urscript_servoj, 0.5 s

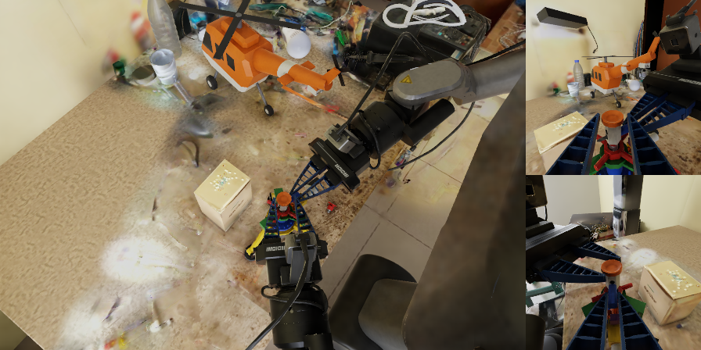R joints 6 -53 33 -113 63 -29 -6, 252 -41 170, 32 89 -33, 94 -34 -1, 12. L joints 16 30 -39 -102 -15 -31 70, 256 -2 194, 64 -76 6, -77 -64 0, 34. Camera 156 215 733, 27 -40 -88, -82 -57 0
servoj([0.1006, -0.9174, 0.5771, -1.9796, 1.0981, -0.4975, -0.0962]) # right
rq_move(226) # right
servoj([0.2872, 0.5304, -0.6840, -1.7889, -0.2613, -0.5465, 1.2237]) # left
rq_move(169) # left

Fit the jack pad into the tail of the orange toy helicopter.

servoj([0.1558, -1.0541, 0.4882, -1.9930, 1.0227, -0.6194, -0.1161]) # right
rq_move(191) # right
servoj([-0.0216, 0.7437, -0.6893, -1.7448, -0.2515, -0.6773, 1.0167]) # left
rq_move(162) # left
